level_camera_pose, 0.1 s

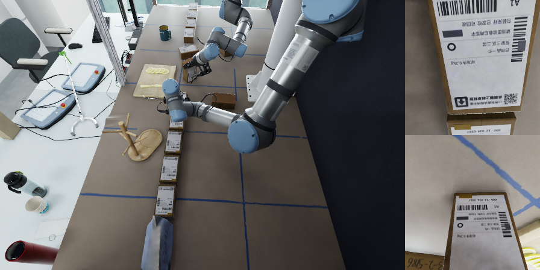R -71 881 1183, -43 71 56, -80 -1 -60, 85. L -132 922 864, 2 88 48, -100 0 4, 87. Camera 1003, 1 82 57, 100 -1 0
R482720546457571556420499440085 L467730466502588548400500504087

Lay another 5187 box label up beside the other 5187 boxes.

R482717546457571556420499440044 L467730466502588548400500504088
